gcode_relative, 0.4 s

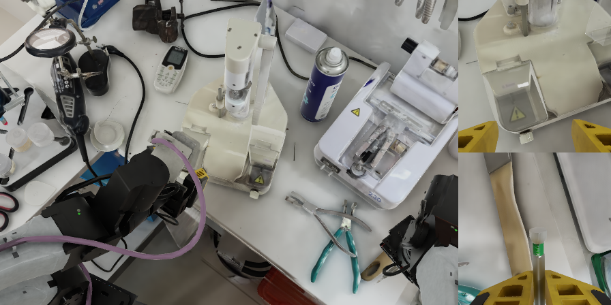R 281 -275 70, 18 -18 -97, -52 -85 6, 7. L 265 136 107, 79 -14 -60, -18 -98 -1, 54. Camera 46 -47 831, 35 15 -92, 41 -91 0

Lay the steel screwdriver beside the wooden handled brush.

T1 G91 G1 X0.1 Y-0.1 Z0.0 A0.0 B-0.1 C-0.3 S0.0
T2 G91 G1 X0.0 Y0.0 Z0.0 A0.0 B0.0 C0.0 S55.7
